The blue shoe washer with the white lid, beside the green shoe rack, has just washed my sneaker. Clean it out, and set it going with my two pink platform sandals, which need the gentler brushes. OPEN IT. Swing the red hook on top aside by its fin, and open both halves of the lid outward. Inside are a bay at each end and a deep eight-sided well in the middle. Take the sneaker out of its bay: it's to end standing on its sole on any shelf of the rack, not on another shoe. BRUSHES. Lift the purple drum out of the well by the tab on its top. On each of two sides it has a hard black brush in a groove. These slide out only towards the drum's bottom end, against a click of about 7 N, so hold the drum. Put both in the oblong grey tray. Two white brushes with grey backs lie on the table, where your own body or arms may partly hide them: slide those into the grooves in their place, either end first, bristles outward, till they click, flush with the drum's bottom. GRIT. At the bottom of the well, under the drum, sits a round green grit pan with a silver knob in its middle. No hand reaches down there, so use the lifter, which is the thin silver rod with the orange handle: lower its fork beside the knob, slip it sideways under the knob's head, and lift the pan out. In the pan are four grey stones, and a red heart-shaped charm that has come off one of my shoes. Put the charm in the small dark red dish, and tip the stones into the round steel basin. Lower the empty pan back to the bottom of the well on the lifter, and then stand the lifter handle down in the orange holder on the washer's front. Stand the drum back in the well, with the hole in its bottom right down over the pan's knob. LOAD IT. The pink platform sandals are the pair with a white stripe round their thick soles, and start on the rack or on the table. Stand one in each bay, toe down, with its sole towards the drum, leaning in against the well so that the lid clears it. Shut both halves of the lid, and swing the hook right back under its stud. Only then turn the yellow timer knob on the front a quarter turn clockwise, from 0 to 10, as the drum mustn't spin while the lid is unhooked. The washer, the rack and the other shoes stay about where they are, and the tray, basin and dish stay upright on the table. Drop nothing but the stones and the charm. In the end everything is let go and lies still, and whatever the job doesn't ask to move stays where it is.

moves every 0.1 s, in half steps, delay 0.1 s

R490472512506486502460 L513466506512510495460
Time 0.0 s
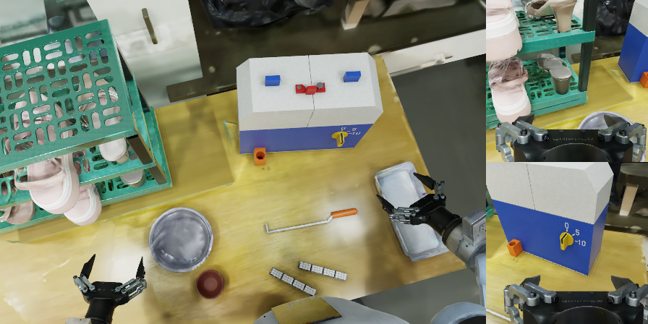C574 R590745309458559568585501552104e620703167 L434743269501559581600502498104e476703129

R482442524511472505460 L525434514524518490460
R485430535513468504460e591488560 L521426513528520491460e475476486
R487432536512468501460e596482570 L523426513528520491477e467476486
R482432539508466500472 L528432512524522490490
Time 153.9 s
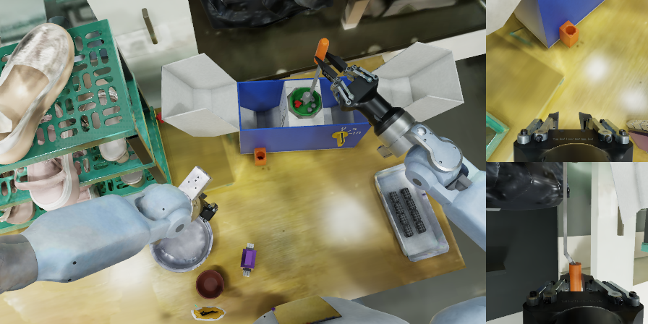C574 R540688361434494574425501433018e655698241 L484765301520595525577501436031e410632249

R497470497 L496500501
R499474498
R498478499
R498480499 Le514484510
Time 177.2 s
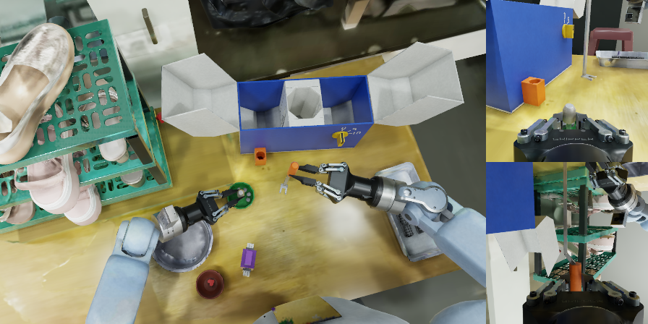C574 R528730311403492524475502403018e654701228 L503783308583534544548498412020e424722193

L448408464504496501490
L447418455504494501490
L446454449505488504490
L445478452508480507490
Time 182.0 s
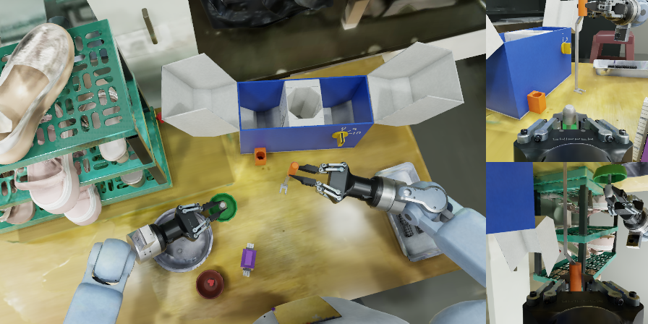C574 R528730311403492524475502403018e654701228 L494767300581535548550502414020e418713182

L535534531497504497490
L544538534497504495490
L527526521
L514526515
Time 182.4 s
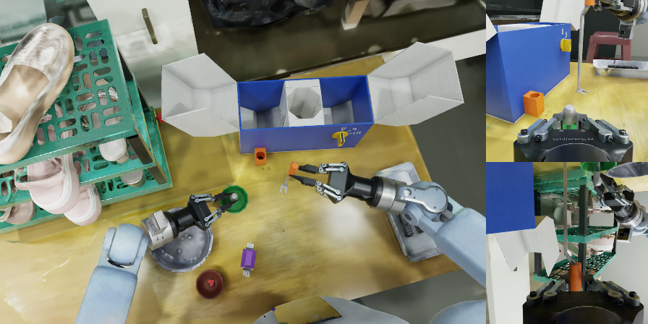C574 R528730311403492524475502403018e654701228 L501774306583534545548499412020e423720189

L509532511
L511532505
L507526504
L507520506
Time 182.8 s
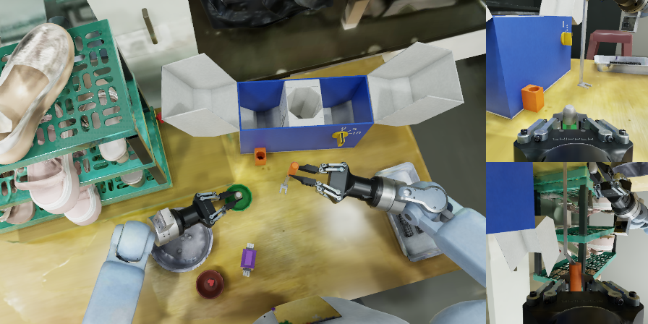C574 R528730311403492524475502403018e654701228 L502780308582534545548499412020e426723192

L507516506
L505512504
L503510503
L503508503
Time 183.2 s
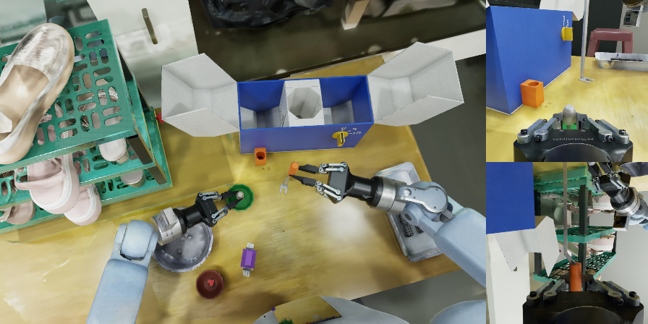C574 R528730311403492524475502403018e654701228 L503783308583534545548499412020e428725193

L503508505
L503510505
L501506502
hold
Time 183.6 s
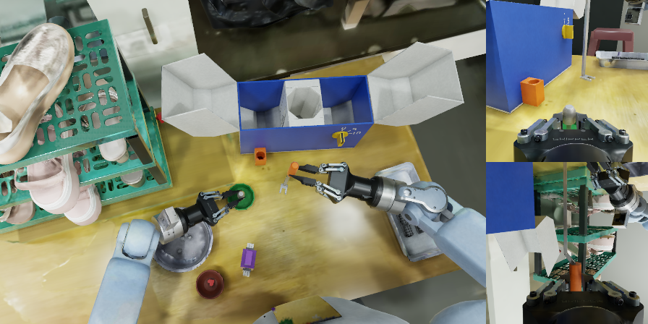C574 R528730311403492524475502403018e654701228 L504784309583534545548499412020e429725194

hold
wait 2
L501502498500502500538
L501502498500502500538
L500500500500500500532
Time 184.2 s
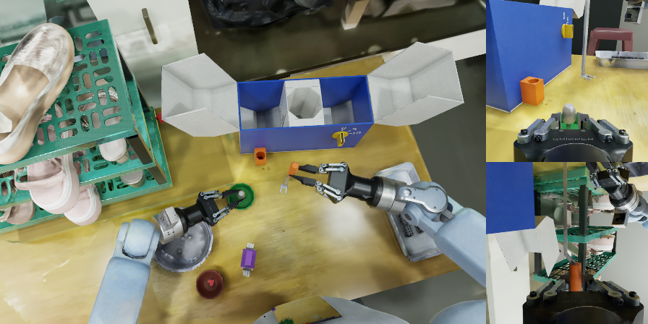C574 R528730311403492524475502403018e654701228 L504785309583534544548499412043e429725194

L501496502500500500513
L501494502
L501494502
L504494501
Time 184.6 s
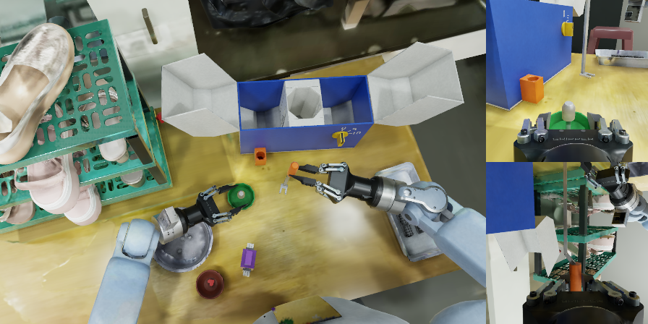C574 R528730311403492524475502403018e654701228 L504786309583535544548498412056e428725194

L504494501
L482474490
L460456482
L446448478
L470464487
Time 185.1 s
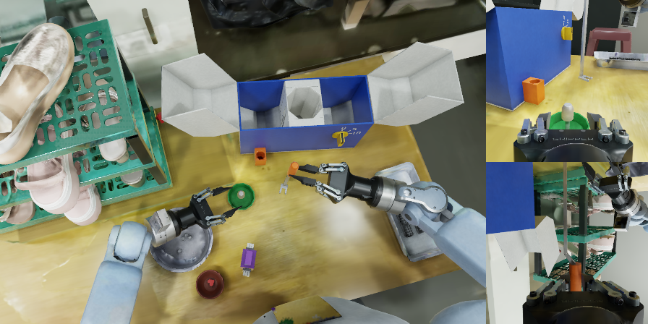C574 R528730311403492524475502403018e654702228 L497780306583535544548498412056e424721191

Re491516483 L483456489
Re487518480 L485436487
L476424489
L488446492
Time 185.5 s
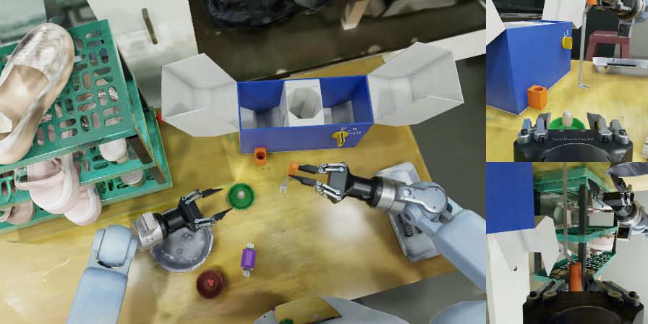C574 R528730311403492524475502403018e653703226 L492770303582535545548498412056e419716187

L495450482503506505500
L495442467501512511500e474466482
Re492512485 L492426464502516513500e470458483
Re490514485 L498448479502510509500
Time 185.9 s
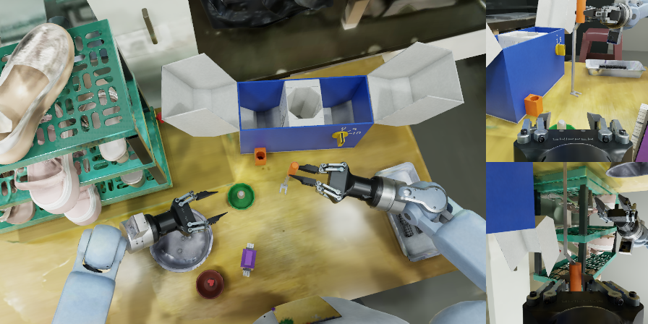C574 R527730311403492524476502403018e652705226 L490760298583541539542501409056e414709184

R472500510 L499454475502512509500
R444504519 L495448459500516513500
R431500523 L490434457502518515500
R432502526 L500446458502520513500
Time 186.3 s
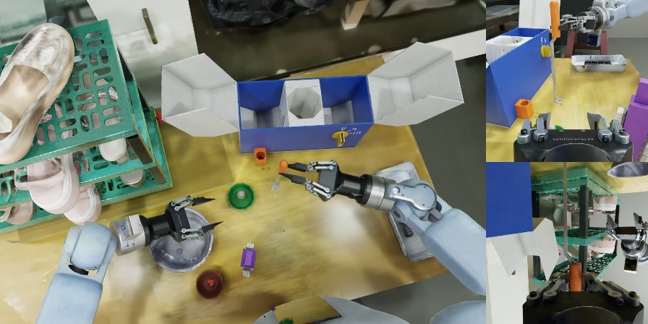C574 R519731314403493524475502403018e646712227 L488751290582548530533504406056e408701183

R432502526 L508462459500522513500
R432502526 L510470459498524514500
R440522512 L517474457498526514500
R451542498 L526478455499526516500
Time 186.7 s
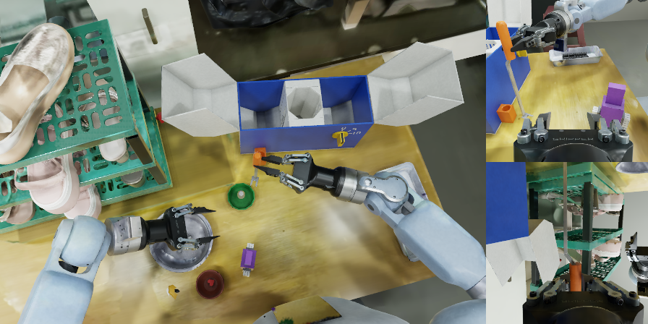C574 R505733317403492524476502403018e637720232 L490745281581557516516504401056e404696185

R464542494 L525484466500520513500
R484518499 L529484467499522510500
R497500503e507494512 L530490463498522514500
R501496504e511490514 L532486470500520513500
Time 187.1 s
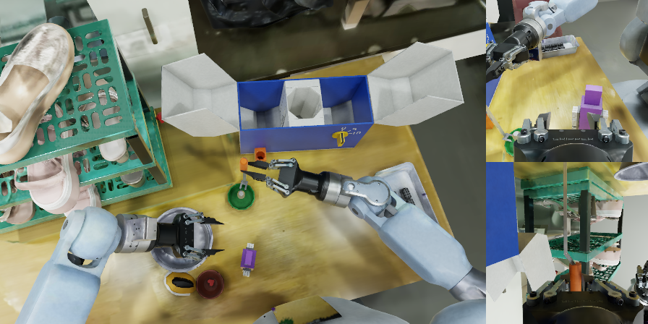C574 R501739316403493524475502403018e633724232 L494744274575566503501503400056e402694190

L520488481501514504500e488482526
L517490484499510504500e487478523
L511496483498510508500
L518492482500512506500
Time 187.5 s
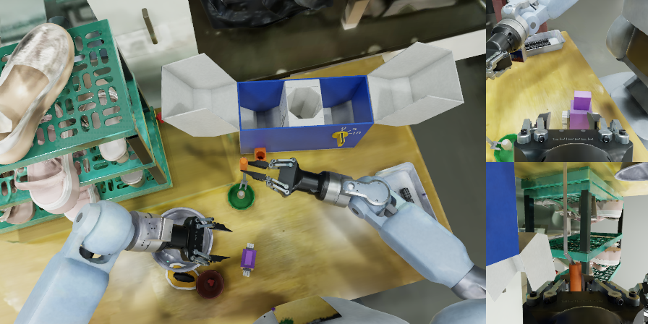C574 R501739316403493524476502403018e634723234 L497743270572569496493502400056e401693195

L517492486501510504500
L514492487501508502500e489480517
Re509492511 L512494489501506502500e487474517
Re511490512 L508496488499508504500
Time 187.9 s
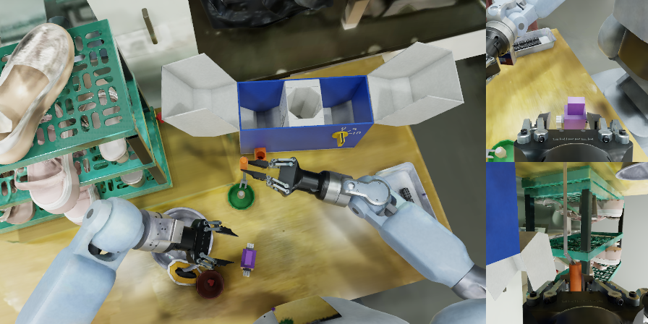C574 R501738317403492525475502403018e634723234 L499743268569572492488501401056e401692198

L510494486499508504500
L509494490501506502500e494486515
L508494494e493484508
L503496497
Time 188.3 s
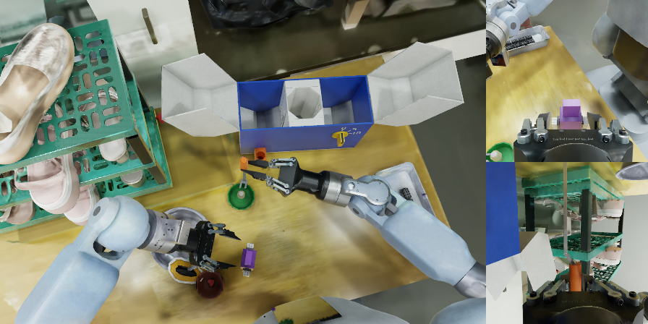C574 R501739317403492524476502403018e635722235 L501742266567573490484501401056e400690201

L503496497
L503496497
L502496499
L504496499
L504496499
L505496497
L503496497
L502496499
L504496499
L505496497
L503496497
R499500489 L519520491500496500500
R499500481 L533542487500492500500
R495502469 L546550478
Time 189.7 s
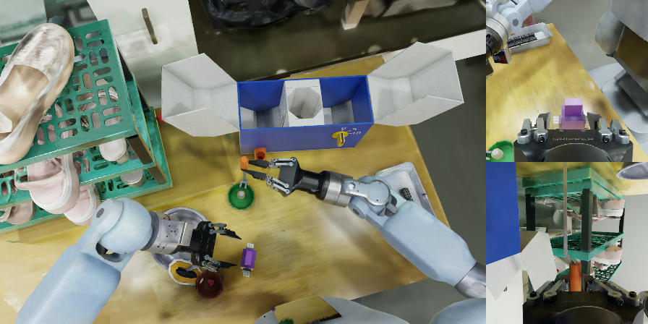C574 R501738316403492525475502403018e636722235 L503747266567574492488501401056e400691201

R493502467 L549546481
R491500466 L533524487
R491500466e514488494 L513504491
R494500477e513490500
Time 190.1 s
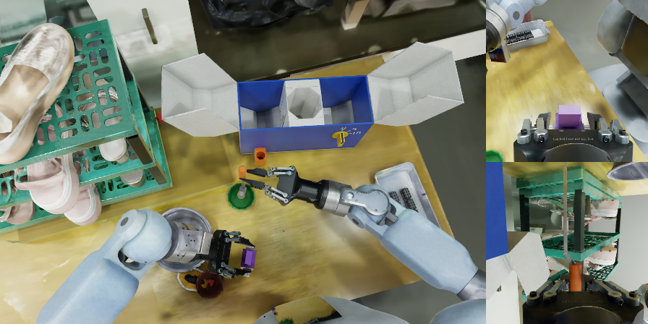C574 R499739310404492525475502403018e637721232 L509753263567573492487500401056e402695201

R498500487
R499482498
R501466498
R505444504 Le494488505
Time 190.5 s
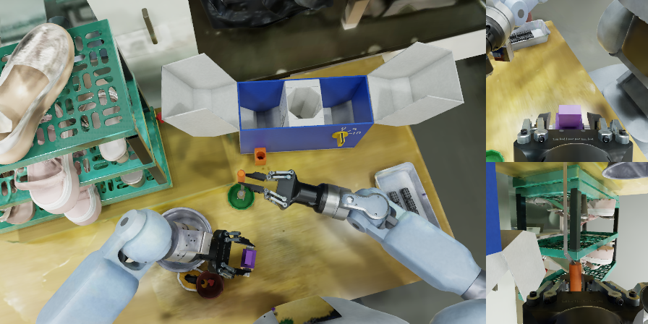C574 R499736309403493524475502403018e639719233 L509753263568573492487501401056e402695201

R508430507498502499490 Le494488505
R510422509
R504446501
R510452507500504500490
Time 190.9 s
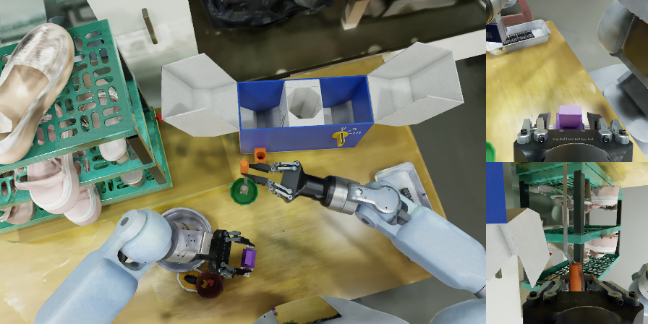C574 R501723311404493526474501403018e644714234 L509753263568573492487501401056e401694201

R520444516498508499490
R525430520500508500490
R516452511
R516454511500504500490
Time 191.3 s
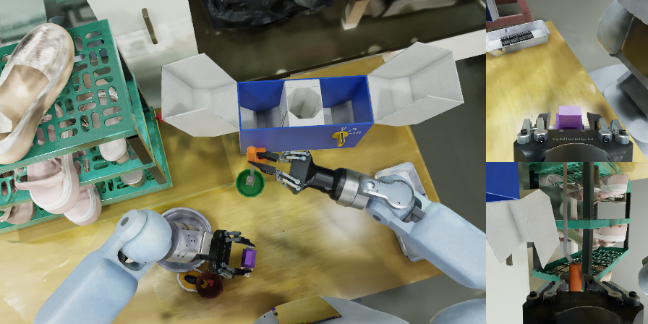C574 R505713315405494531469500405018e647710235 L509753263568573492487501401056e401694201

R520446516498506501490
R523432521499508502490
R516456511e517476507
R517456513502506501490e519474506
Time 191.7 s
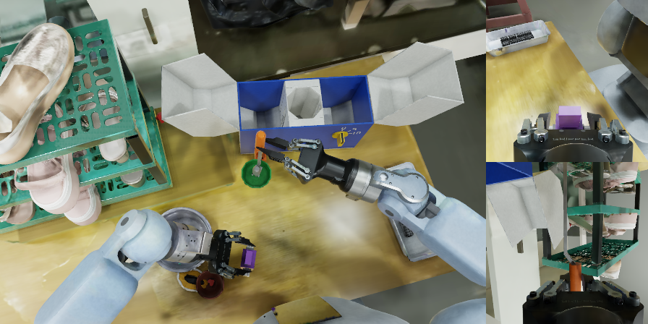C574 R510703319407494535465499406018e651706235 L509753263568573492487501401056e401694201

R522446523500510500490
R526436526500512500490 Le494490505
R515458513500506500490 Le494490505
R518464518501508498490
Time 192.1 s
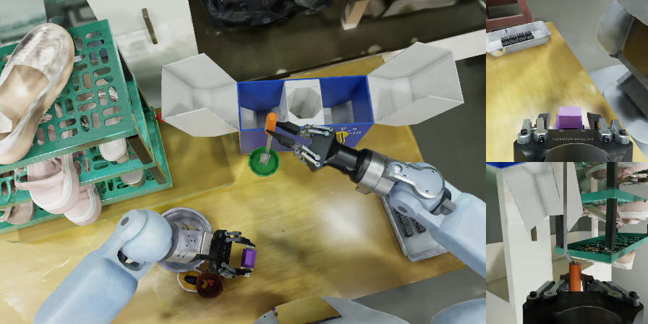C574 R514692325410493542458498409018e654701237 L509753263568573492487501401056e401693202

R528458533501512498490
R533446537502514501490
R520466523502510501490
R521474527502510501490
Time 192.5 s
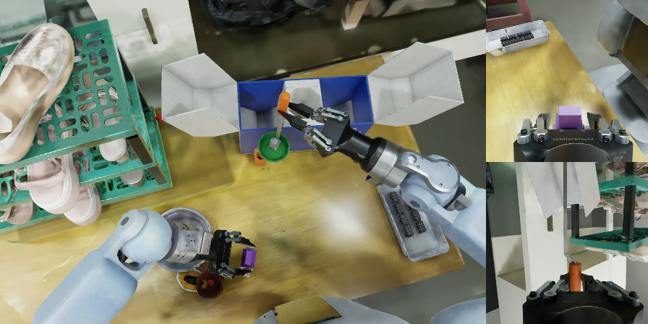C574 R520684332414493550450499413018e655699237 L509753263568573492487501401056e401692202

R531476543500516500490
R538470553502518499490
R524478532502510499490
R526488539502512499490
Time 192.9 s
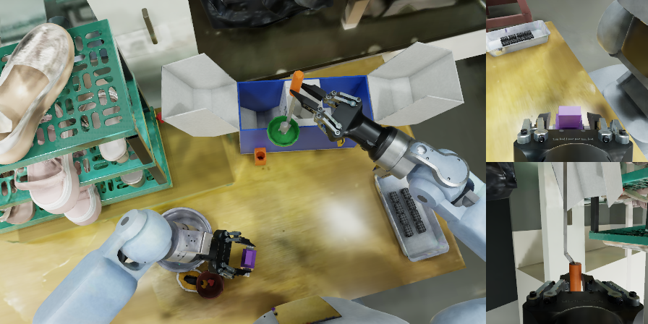C574 R526679340419493558442499419018e655698238 L509753263568573492487501401056e401692202

R534500554501516498490
R539500559502518499490
R527500541502514501490
R521504533502510501490
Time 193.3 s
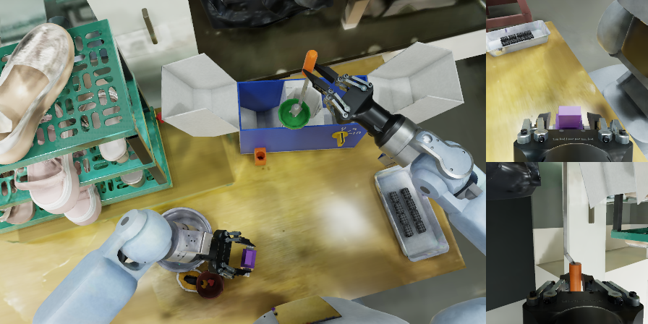C574 R532679350426493567433500426018e654699239 L509753263568573492487501401056e401692202

R519506533502508499490
R521504533501508498490
R517502526500508500490
R513502520500506500490
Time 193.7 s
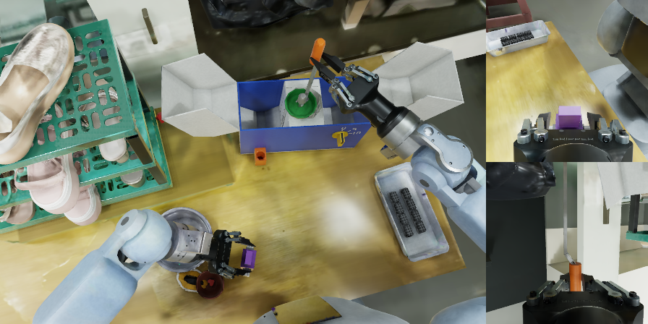C574 R536680357430493571429501430018e654701240 L509753263568573492487501401056e401692202

R508504515500504500490
R509502513502504499490
R507502511
R507500511500504500490
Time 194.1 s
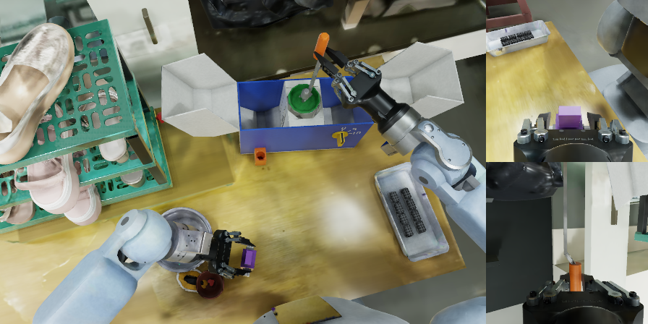C574 R538681359432493573427502432018e653701241 L509753263568573492487501401056e401692202

R507500511
R505502510500502500490
R502502507
hold
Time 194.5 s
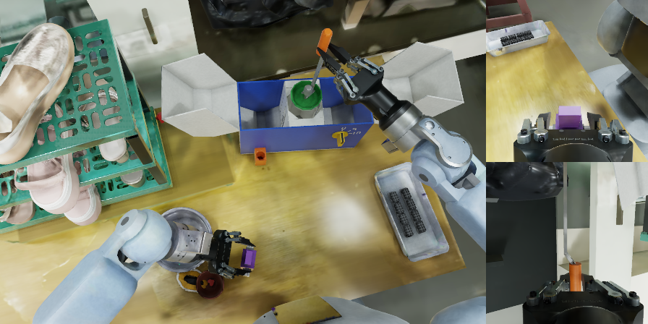C574 R539681361433493574426501433018e653702241 L509753263568573492487501401056e401692202

hold
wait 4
R502524501
R504546501
R502570499
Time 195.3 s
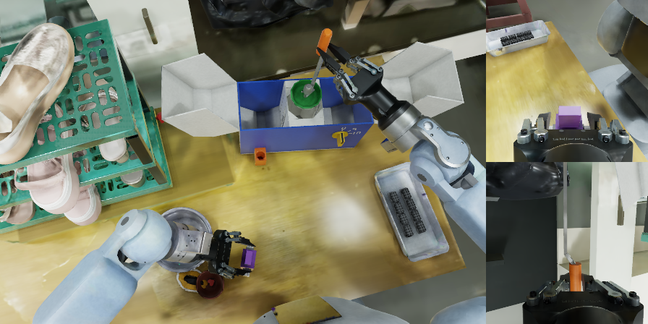C574 R539685361433492574426502433018e652703240 L509753263568573492487501401056e401692202

R502576499
R500566500
R502564501
R501568498
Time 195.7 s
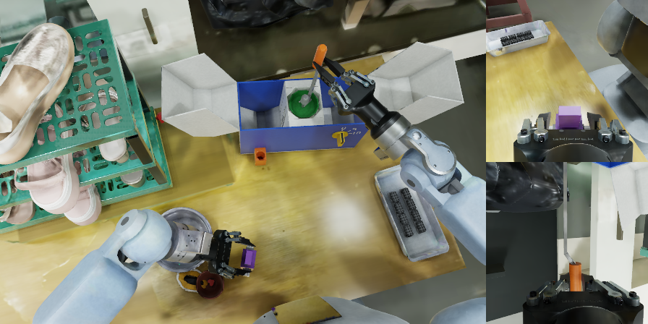C574 R539697361433492574426502433018e650706237 L509753263568573492487501401056e401692202

R501582498
R500558500
R502556501
R501564498
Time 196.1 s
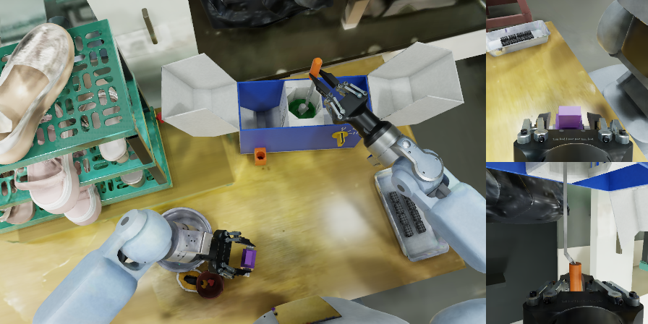C574 R539709361433492574426502433018e648710235 L509753263568573492487501401056e401692202

R501580498
R501558498
R502556501
R501564498
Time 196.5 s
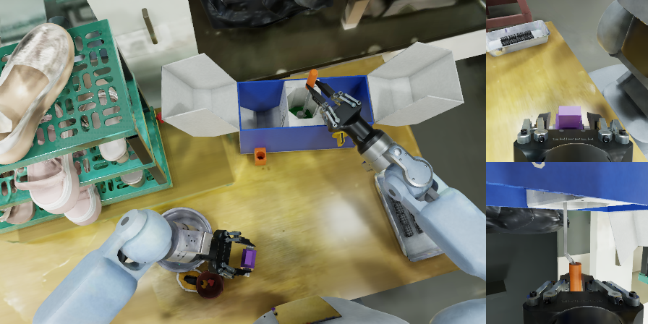C574 R539722361433492574426502433018e645713234 L509753263568573492487501401056e401692202

R500578500
R500552500
R502538501
R500536500
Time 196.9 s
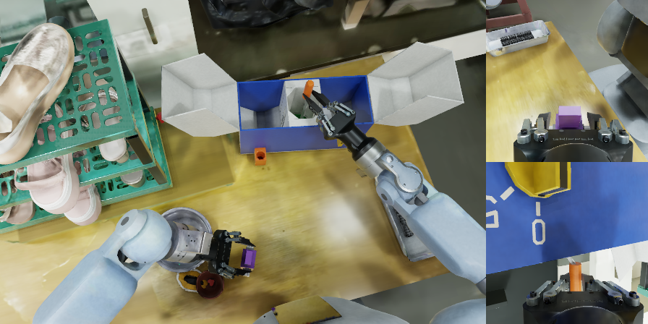C574 R539733361433493574426502433018e641717233 L509753263568573492487501401056e401692202

R500528500
R502510501
R510498509
R518498516
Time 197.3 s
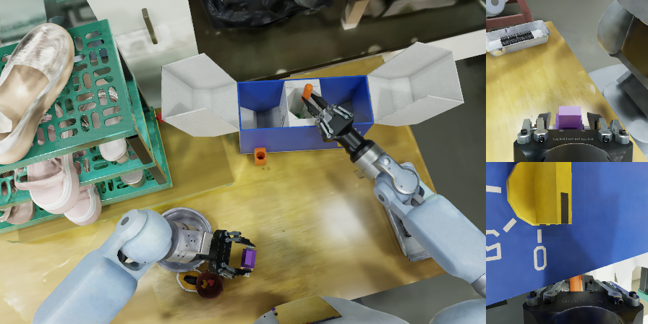C574 R539737361433493574426501433018e640718233 L509753263568573492487501401056e401692202

R525498522
R525500522
R517500513
R508500507
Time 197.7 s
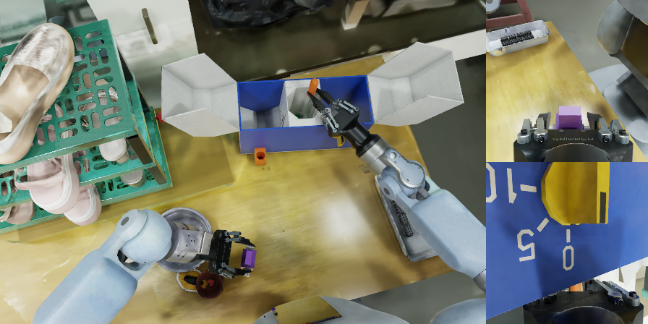C574 R543737365433493574426502433018e641717235 L509753263568573492487501401056e401692202

R502466501
R500434500
R497406497
R495400494
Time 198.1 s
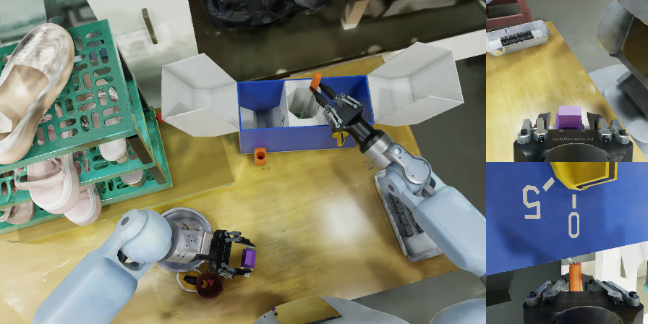C574 R543727365433493574426501433018e644713235 L509753263568573492487501401056e401692202

R492392491
R489390488
R487388486
R487390486e528458517
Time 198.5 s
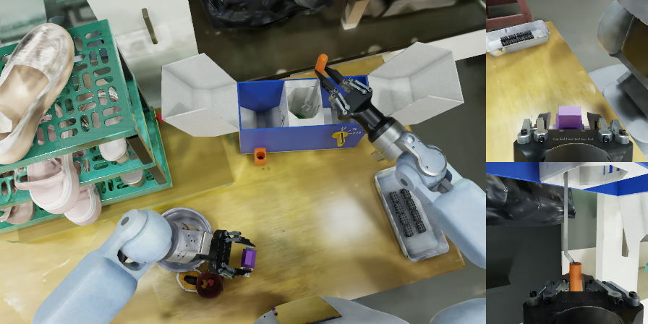C574 R543705365434493575425501434018e650707237 L509753263568573492487501401056e401692202

R487390486e527458521
R487388486
R490430491
R493474494
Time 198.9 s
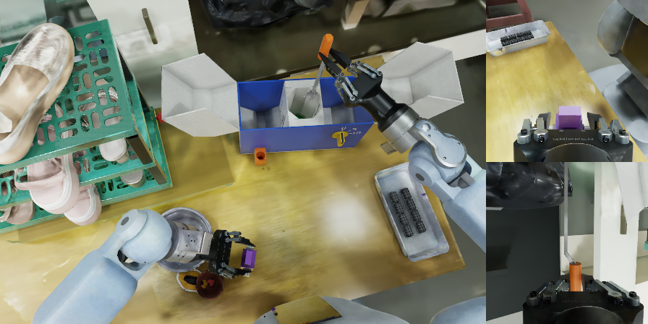C574 R541686363433492574426502433018e653701240 L509753263568573492487501401056e401692202

R497502497
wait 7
R499504496488502511490
R498508493477502522490
R497508491474500526490
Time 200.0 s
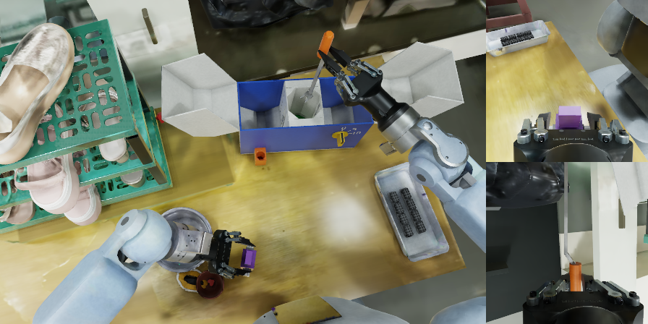C574 R540687362434494575426489434018e653702240 L509753263568573492487501401056e401692202

R498506491474500524490
R498504491472500523490
R498504491472502525490
R498504491474502526490
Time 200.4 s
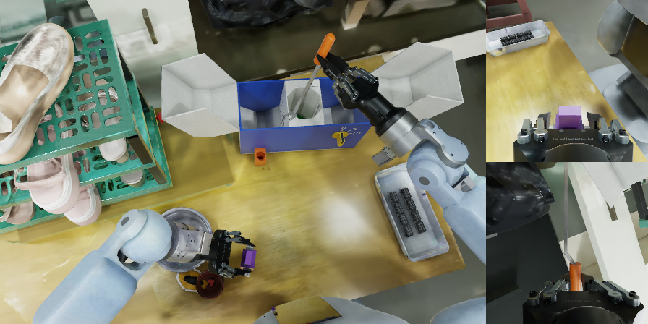C574 R540688360435498576430463440018e650707237 L509753263568573492487501401056e401692202

R497506491474500526490
R497508489474502526490
R498512485474502526490
R496518478474500526490
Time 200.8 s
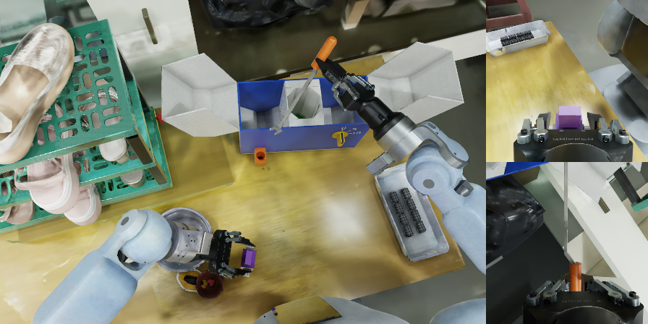C574 R539690357436501577439438450018e646712233 L509753263568573492487501401056e401692202

R498520479474502526490
R496520478474502526490
R496518478474500526490e489512474
R497522476474500526490e488510469
